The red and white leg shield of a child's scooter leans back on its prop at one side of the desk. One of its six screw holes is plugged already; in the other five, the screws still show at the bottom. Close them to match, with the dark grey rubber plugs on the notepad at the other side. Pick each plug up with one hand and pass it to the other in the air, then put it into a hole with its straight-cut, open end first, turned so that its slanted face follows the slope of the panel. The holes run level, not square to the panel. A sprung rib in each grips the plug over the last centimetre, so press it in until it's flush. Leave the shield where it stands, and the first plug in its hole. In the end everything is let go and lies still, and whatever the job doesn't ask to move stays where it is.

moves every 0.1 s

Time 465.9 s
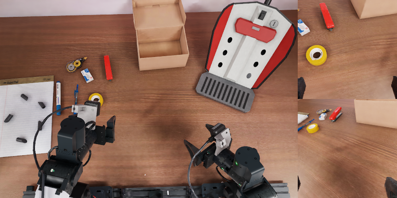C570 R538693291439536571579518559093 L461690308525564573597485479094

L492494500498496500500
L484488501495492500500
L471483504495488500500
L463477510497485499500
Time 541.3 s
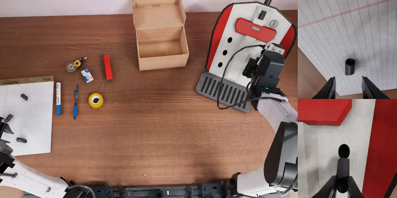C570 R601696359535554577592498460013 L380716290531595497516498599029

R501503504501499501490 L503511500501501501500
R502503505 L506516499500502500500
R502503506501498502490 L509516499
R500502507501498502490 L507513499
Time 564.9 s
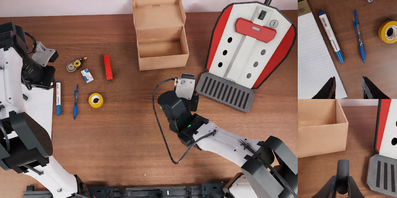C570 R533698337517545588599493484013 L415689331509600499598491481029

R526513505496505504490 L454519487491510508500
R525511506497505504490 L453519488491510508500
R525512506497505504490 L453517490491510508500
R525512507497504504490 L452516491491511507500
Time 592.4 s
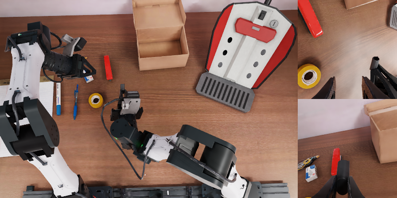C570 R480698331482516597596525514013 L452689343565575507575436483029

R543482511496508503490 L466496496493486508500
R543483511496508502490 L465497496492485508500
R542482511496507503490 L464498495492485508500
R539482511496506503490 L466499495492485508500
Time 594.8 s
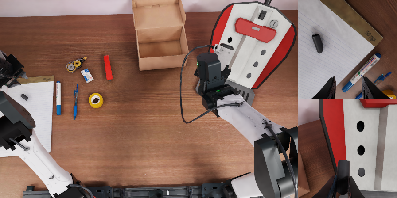C570 R560692359531551581593503463013 L387701339516599506566485573029

R530496523495502497490 L469520490490484508500
R525498523497500498490 L473523489491487506500
R519497522 L477523490493490505500
R514498520 L482522492495493504500
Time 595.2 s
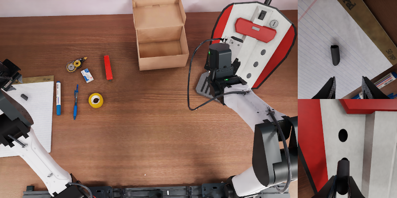C570 R570695364535554577591499459013 L380708337511599501558493581029

R508496517 L486518494496495503500
R504495517502497501490 L492516491496497502500
R502494516502498501490 L495517491496498501500
R503494516 L498517489495498500500
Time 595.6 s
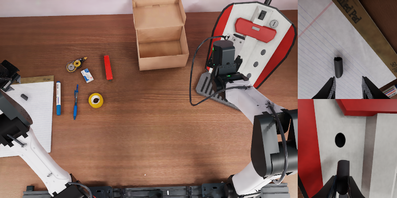C570 R572697368534555576592499460013 L378711338508600502556494582029

R503494514 L500517488495498499500
R502492512503498501490 L500515488495498499500
R501492511502498501490 L500515488495499499500
R502492512 L499515489495499499500
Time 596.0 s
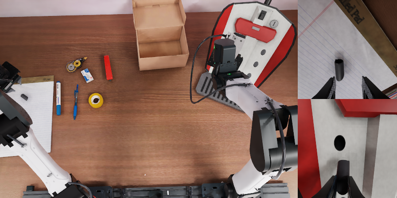C570 R573698370534555576592499460013 L377713338509600501556494583029

R502493514 L499516489495499499500
R502493511 L500515489495499499500
R500492509 L501515488495499499500
R500489508503499500490 L501513488495499499500
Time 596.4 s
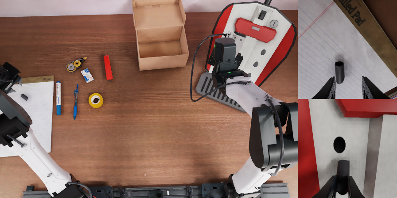C570 R573699371533556576592499461013 L377714338509600501556494583029

R500489507503499500490 L501511488495499499500
R500489507503499500490 L500510489496499500500
R500489507503499500490 L500510489496499500500
R500491505 L500506491496499500500
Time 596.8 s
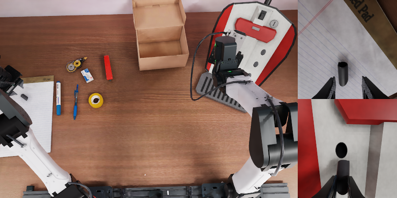C570 R573697372533554577592499461013 L378717336509600499555496583029

R500495503 L499500496
R500497501 L500499498
R500497501
R500498501
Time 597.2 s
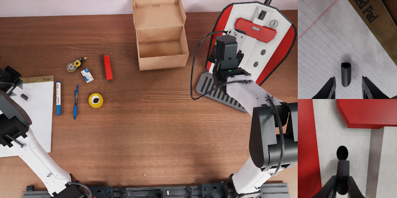C570 R573696373533554578592500462013 L377717335508600498555497583029

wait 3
R501500502 L500504500
R501501503501500501490 L501510499
R501502505 L502515497
R500506505501500501490 L502516497
R500507505 L501513498
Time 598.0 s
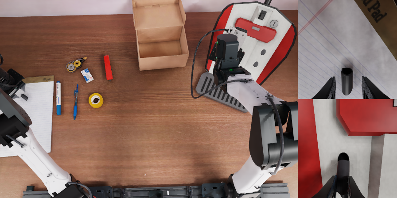C570 R573696375532552579592502462013 L378721334509600497555498584029

R500509504 L500511498
R501509503 L500508498
R501509503 L499507499
R501509502 L499503499
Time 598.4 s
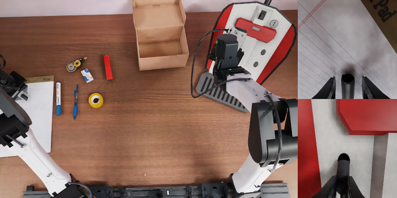C570 R574697376532552579592502461013 L378724334509600496555498584029

R500509501
R500507502
R501506502
R502505504
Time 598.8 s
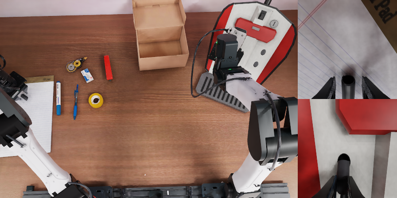C570 R574698377532552579592502461013 L378725334509600497555498584029

R502504505
R503504507
R503504507
R502504505
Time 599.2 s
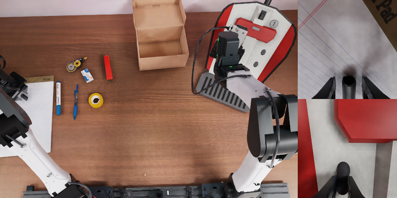C570 R575698379532551580592502461013 L378725333509600497555498584029

R501503504
R502502504
R502503505
R502502505
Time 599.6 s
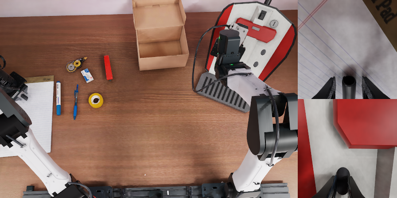C570 R576698381532552579592502461013 L378725333509600497555498584029

R501502503
R500502502
R500502501
R500502501
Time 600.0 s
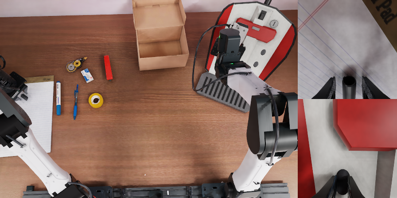C570 R576698381532552579592502461013 L378725333509600497555498584029

R500502501
R500502500
R499502500
R500502500
R500502500
R500502500
R500502500
R500502500
R500502500
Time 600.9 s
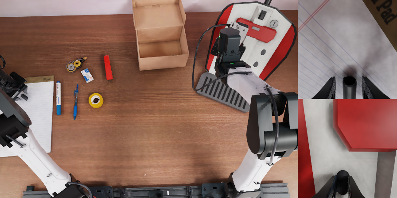C570 R576698381532552579592502461013 L378725333509600497555498584029

R500499499 L500499500501500500479
R500497499 L500499501501500500479
R500497499500499500524 L501499501500500500492
R500497499501499500524 L501500501
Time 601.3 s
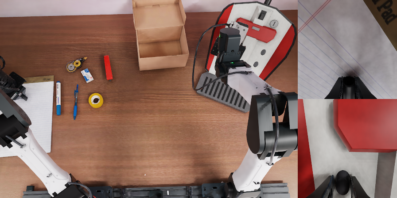C570 R576698381532553579592502462027 L378725333509600497555497584012

R500497499501500500516
R501498498
R501498498 L501500501500500500504
R501498498
R500491497 L501495501
R498485496 L500489501
R496484492 L499482502
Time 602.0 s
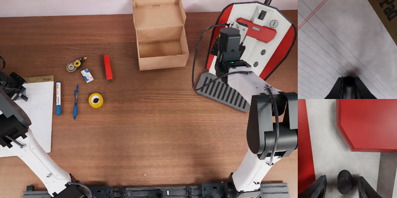C570 R576698381531553579593501463035 L378724332510599496555498584012

R495484489 L497476504
R496483488 L495475507503500502500
R495485486 L495476507504500502500
R495491485 L496478507503500502500
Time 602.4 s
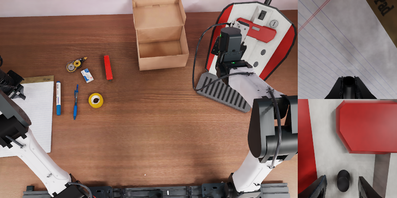C570 R575695380531552579593501462035 L378720332510599495555498584012

R495496485 L497483506503500502500
R495499485 L497487506503500502500
R495499486 L497491505503500502500
R495498486 L497491505503500502500
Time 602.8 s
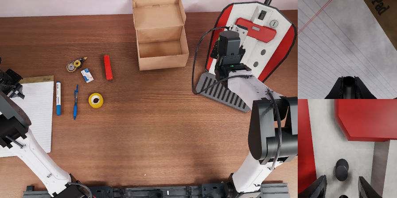C570 R575697377532553578593500463035 L378718333510599496555498584012

R496495488 L497491504
R496493490 L498492504
R496491492 L498494503
R496490493 L498496503
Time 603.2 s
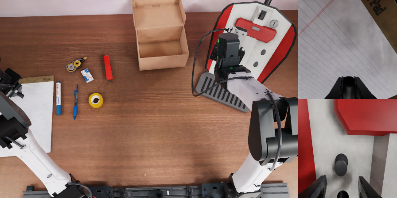C570 R575698376532553578593500463035 L378717333509600497555498584012

R497490493 L499496503
R497491493 L499497502
R497492495 L499498502
R499496497
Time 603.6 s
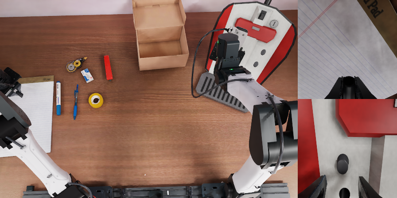C570 R574695375532552579592502462035 L377716333509600498555497584012

R500500498
R501502498
R500501499
hold
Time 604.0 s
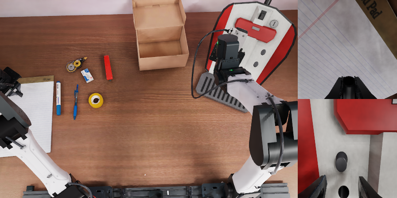C570 R574696374532552579592502461035 L377716334508600498555497584012

hold
hold
R501503502500499500471
R502508503500499500471
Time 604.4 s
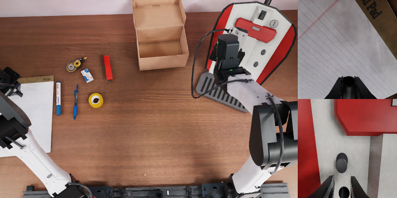C570 R574695375532551580592502461011 L377716334508600498555497584012

R503512504499499500488
R504517504
R504518506497499500500
R504519508496499500500
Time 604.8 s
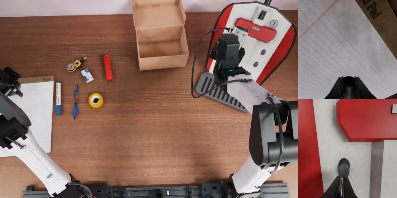C570 R574695376532549581592504461003 L377716334508600498555497584012

R505519509495499500500
R506515511496499500500
R506510513497499500500
R505510513497498500500
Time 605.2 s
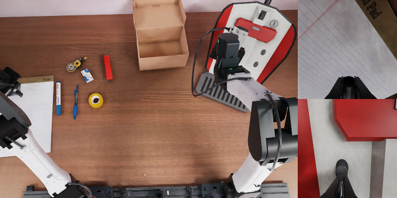C570 R575696378533550580592503460003 L377716334508600498555497584012

R504511511497498500500
R504512510497498500500
R504512510497498499500
R504511510497498499500
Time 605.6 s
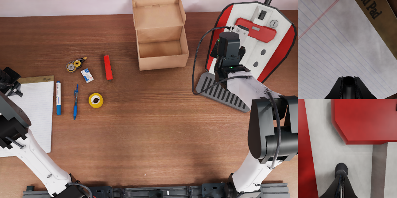C570 R576697379533550580592503460003 L377716334508600498555497584012

R503510509497498499500
R503509508497498499500
R502509508497498500500
R502510507497498500500
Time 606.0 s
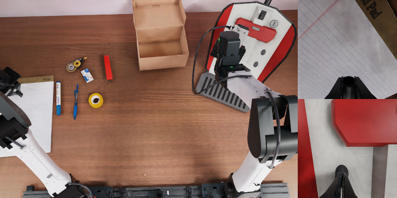C570 R576697379533550580592504460003 L377716334508600498555497584012

R503510507497498500500
R502510504497498499500
R501508502497498499500
R501508501
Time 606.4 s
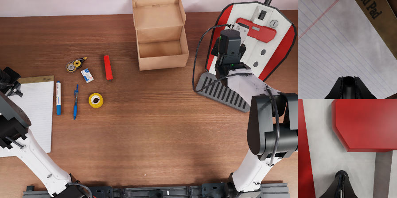C570 R576697381532550580592502461003 L377716334508600498555497584012

R500507500
R500507499
R500507498
R500507498
R500507498
R500506498
R500506498
R500505498
R500505498
R500505498
R500505498
R500505498
R500505498
R500504498
R500504498
R500504499
R500504499
R500504498
R500504498
R500504498
R498501494 L504493500501501497500
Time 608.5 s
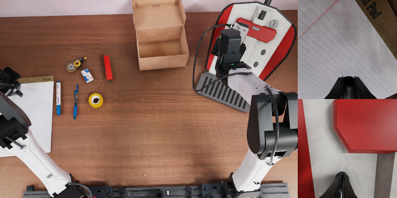C570 R576697381532551580592502462003 L377716334508600498555497584012

R496499490 L507486500503502495500
R493494484500501500530 L519479502505503491500
R491489478500501500530 L530475504508504488500
R493484485502501501515 L525476505508504491500
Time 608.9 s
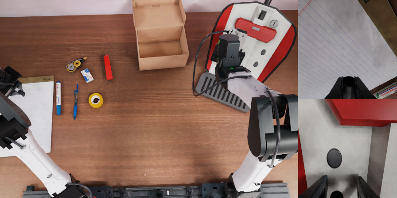C570 R576703375532557576592498462032 L382713334516599500555491583012

R484468487505498509500 L530473506510504491500
R478454484508496517500 L540476503509505488500
R479449490511497515500 L536485501507505489500
R473442494514497519500 L541487502507505488500
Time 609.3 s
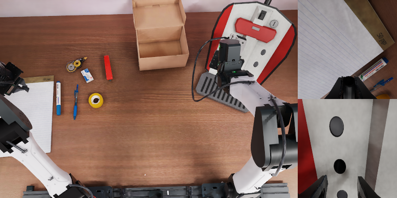C570 R572703368523565572593506465033 L389707335524597507556480581012

R468448490512496522500 L546487501508506487500
R472455492511496518500 L538488501507505489500
R467454492511496520500 L540486504508505489500
R463457488510495522500 L544486504509505488500
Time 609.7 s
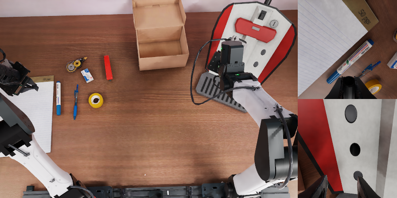C570 R565700362509569572592522467033 L399704336534593511556470578012

R469458491510496518500 L537489502507504490500
R466457491510496520500 L541488503508505488500
R462458488509495523500 L545488503509505487500
R469460491510496519500 L537490501507504489500
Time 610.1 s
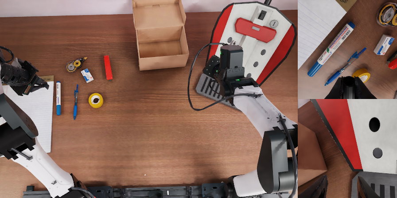C570 R557698357494570571587538470033 L410703337544589515555460574012

R466460490510495520500 L541489502508505488500
R462461487509495522500 L545489503510504487500
R468461492509496518500 L538491500507504489500
R465459492510496521500 L542489500507504487500
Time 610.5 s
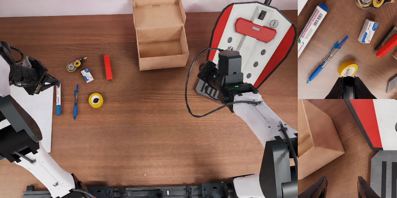C570 R548698351479570569581552472033 L420701338552583520554450568012

R463460490509495523500 L545489501508504486500
R468462492509496519500 L538491499506503488500
R465461491509495521500 L542489499507503487500
R461461489509495523500 L545489500508503486500
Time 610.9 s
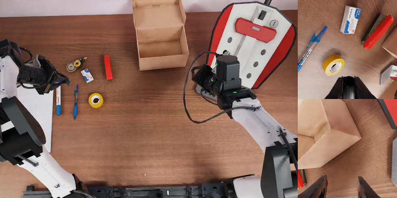C570 R540697347464565567571566474033 L430700340560576523551440562012

R468463491508496519500 L538490498505502487500
R466464490507495520500 L542489498505503486500
R463463489508495523500 L545490499507502485500
R468464490508495519500 L538491497505502487500
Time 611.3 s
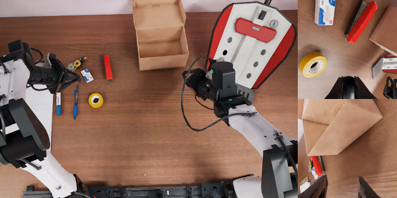C570 R531696343450558564559577476033 L441699342568568527547432556012

R466466488506495521500 L542489495504503485500
R462464488506494523500 L544490497506503484500
R468466490506495519500 L537491495504502487500
R466470489504495521500 L541490493503503485500
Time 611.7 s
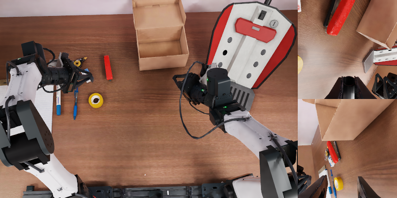C570 R522694339437548562545587479033 L451698343575560529542424549012

R463472489504495523500 L543489495504503484500
R469476490502495518500 L537491494503503486500
R467482488499495519500 L541492492502504485500
R463477491502494523500 L543491493503504484500
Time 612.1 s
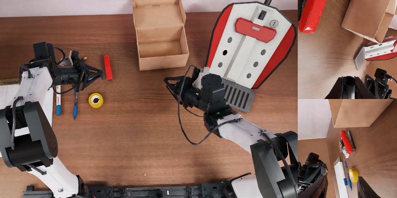C570 R512693336426534558529594481033 L462698346581550531536416541012

R469478492502495519500 L536492491501503486500
R469485494499497514500 L539492489499504485500
R465480500502498511500 L540492491501504485500
R470477502504499509500 L535493489500504487500
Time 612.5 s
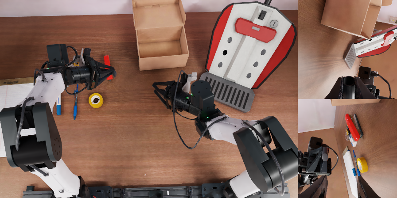C570 R503697331419530551520595475033 L473697348587539532528410533012

R478472510506501507500 L534495486496504487500
R484464517509503507500 L529496488497503488500
R485463518511503506500 L529496488497503489500
R486464516511503506500 L526499486495503491500
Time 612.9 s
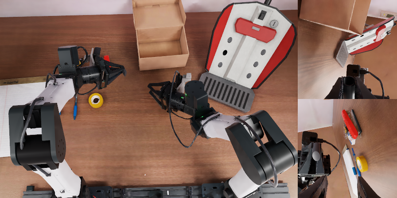C570 R500698332419530550519595473033 L481696349590530531522407528012

R487464515511503505500 L522500487494503493500
R488464514510503505500 L518501488494502495500
R489463513510503505500 L516503488495502496500
R489465513510502505500 L514505489495502497500
